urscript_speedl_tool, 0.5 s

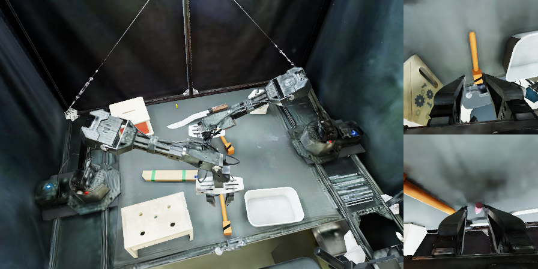R 16 890 698, 0 87 49, -100 0 1, 28. L 58 819 334, 10 99 -10, 100 -10 0, 31. Camera 905, -1 79 61, 100 1 0

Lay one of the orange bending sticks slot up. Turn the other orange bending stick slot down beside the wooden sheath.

speedl(in_tool([-0.015, -0.036, -0.090, -0.04, 0.22, -0.17]), a=5) # right
rq_move(136) # right
speedl(in_tool([-0.014, 0.017, 0.078, 0.16, -0.10, -0.18]), a=5) # left
rq_move(127) # left
